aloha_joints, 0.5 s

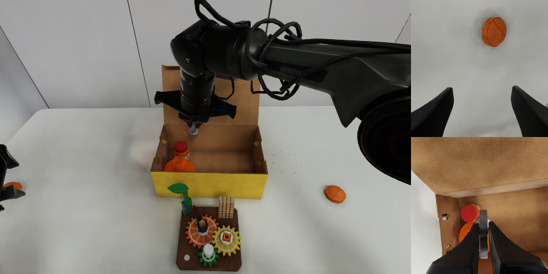R joints 45 122 -109 -16 61 58, 414 11 170, 40 8 -91, -14 -98 -15, 10. L joints 24 89 -42 -6 20 -89, 314 421 91, 41 12 -91, 81 42 42, 68. Camera 15 -16 491, 73 1 -68, -1 -100 -2
[0.414, 1.553, -0.733, -0.110, 0.348, -1.548, 0.68, 0.780, 2.127, -1.910, -0.271, 1.073, 1.005, 0.10]

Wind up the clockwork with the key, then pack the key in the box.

[0.696, 1.780, -1.018, -0.487, 0.667, -1.771, 0.68, 0.778, 2.122, -1.913, -0.276, 1.066, 1.004, 0.00]
